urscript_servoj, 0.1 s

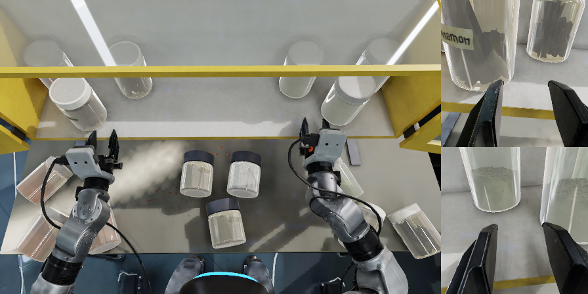R joints -43 -61 21 -17 79 21 -43, 422 -185 228, 100 -1 -9, -1 -100 -3, 37. L joints -8 70 9 -22 -77 14 26, 368 287 222, 100 9 -3, 10 -99 7, 37. Camera 90 7 805, 41 3 -91, 6 -100 0
servoj([-0.7575, -1.0664, 0.3716, -0.2992, 1.3788, 0.3653, -0.7443]) # right
rq_move(141) # right
servoj([-0.1384, 1.2229, 0.1548, -0.3803, -1.3441, 0.2492, 0.4469]) # left
rq_move(140) # left

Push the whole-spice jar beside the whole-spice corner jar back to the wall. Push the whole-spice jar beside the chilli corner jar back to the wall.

servoj([-0.5482, -1.2437, 0.2335, -0.3193, 1.4160, 0.2890, -0.5199]) # right
rq_move(144) # right
servoj([0.0125, 1.2394, 0.2986, -0.2669, -1.3263, 0.1864, 0.2195]) # left
rq_move(143) # left
